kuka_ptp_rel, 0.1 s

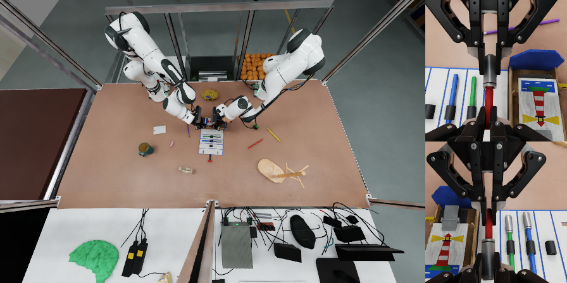R joints 48 15 -1 -128 77 156 -109, 403 -46 135, 3 62 -78, 100 -4 0, 17. L joints 10 34 -56 -126 13 164 44, 406 21 133, -4 -51 -86, -100 4 2, 10. Camera 859 38 1039, -33 -2 -94, 0 100 -2

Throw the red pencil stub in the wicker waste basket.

R: PTP_REL {A1 0.05, A2 -0.04, A3 -0.07, A4 -0.04, A5 0.00, A6 0.00, A7 0.01}
R: GRIP(0.0)
L: PTP_REL {A1 0.26, A2 -0.89, A3 0.15, A4 -0.45, A5 0.06, A6 -0.23, A7 -0.43}
L: GRIP(0.0)
